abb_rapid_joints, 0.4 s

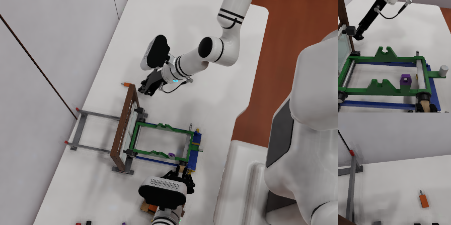R joints 58 91 10 87 17 -52 -66, 431 -147 42, 59 5 -81, -3 -100 -9, 19. L joints -16 -85 -54 -81 -106 54 264, 247 79 69, 1 -75 -66, -99 -7 7, 13. Camera 227 260 949, 11 -36 -93, -96 -29 0
T_ROB_R: MoveAbsJ [57.6,91.1,10.0,86.7,16.6,-52.3,-66.4], vmax, fine, tool0;
T_ROB_R: g_MoveTo 18.9;
T_ROB_L: MoveAbsJ [-15.9,-85.3,-54.0,-81.1,-105.9,54.4,263.9], vmax, fine, tool0;
T_ROB_L: g_MoveTo 12.8;

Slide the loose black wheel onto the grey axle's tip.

T_ROB_R: MoveAbsJ [61.9,85.1,14.2,86.0,42.4,-46.5,-72.3], vmax, fine, tool0;
T_ROB_R: g_MoveTo 0.0;
T_ROB_L: g_MoveTo 0.0;
